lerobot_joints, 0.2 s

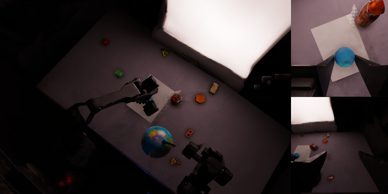R joints 1 69 74 -45 0 -1, 346 -246 284, 77 0 -64, 1 -100 1, 86. L joints -17 109 77 -39 0 1, 402 126 51, 30 -10 -95, -31 -95 0, 47. Camera 118 -104 1297, 22 18 -96, 65 -76 0
{"right_j1.pos": 0.5, "right_j2.pos": 68.9, "right_j3.pos": 74.2, "right_j4.pos": -45.4, "right_j5.pos": 0.1, "right_j6.pos": -0.5, "right_grip.pos": 100, "left_j1.pos": -17.3, "left_j2.pos": 108.9, "left_j3.pos": 76.6, "left_j4.pos": -39.0, "left_j5.pos": 0.1, "left_j6.pos": 0.8, "left_grip.pos": 55}

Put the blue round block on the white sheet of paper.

{"right_j1.pos": 0.5, "right_j2.pos": 68.9, "right_j3.pos": 74.2, "right_j4.pos": -45.4, "right_j5.pos": 0.1, "right_j6.pos": -0.5, "right_grip.pos": 100, "left_j1.pos": -17.3, "left_j2.pos": 109.6, "left_j3.pos": 76.5, "left_j4.pos": -38.2, "left_j5.pos": 0.2, "left_j6.pos": 0.9, "left_grip.pos": 1}
